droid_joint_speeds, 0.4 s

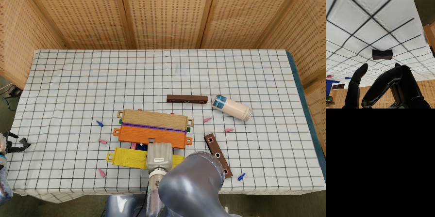R joints 121 -97 17 -117 51 95 -23, 284 14 149, -10 50 -86, 99 -2 -13, 63, tips -26 91 121, -39 142 137, -40 85 90, -52 87 72, -66 87 59. L joints -35 -83 18 -58 16 49 -16, 370 589 39, 50 -41 -76, 64 77 1, 59, tips 19 89 120, 39 137 139, 33 85 81, 45 87 64, 61 89 53. Camera 204 -32 850, 37 1 -93, 1 -100 -1

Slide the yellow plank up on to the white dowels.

[0.00, 0.00, 0.00, -0.01, 0.00, 0.02, 0.01, 0.31, 0.000, 0.000, 0.000, 0.001, 0.004, 0.000, 0.000, 0.000, 0.000, 0.000, 0.000, 0.000, 0.000, 0.000, 0.000, 0.00, 0.00, 0.00, 0.00, 0.00, 0.00, 0.00, 0.38, 0.000, 0.000, 0.000, 0.000, 0.000, 0.000, 0.000, 0.000, 0.000, 0.000, 0.000, 0.000, 0.000, 0.000, 0.000]
